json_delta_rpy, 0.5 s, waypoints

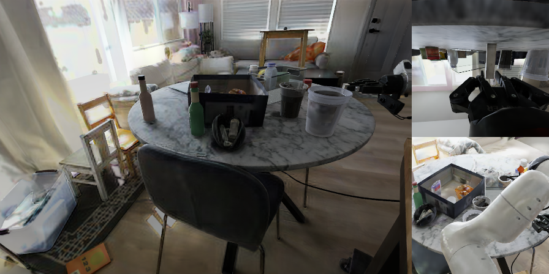R 366 -425 82, 90 42 -10, -42 91 0, 38. Camera 271 570 332, 58 -65 -49, -76 -64 -4

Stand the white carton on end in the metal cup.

{"arm": {"position": {"x": 2.4, "y": 2.6, "z": 8.4}, "rotation": {"roll": -10.5, "pitch": 21.7, "yaw": -1.4}}}
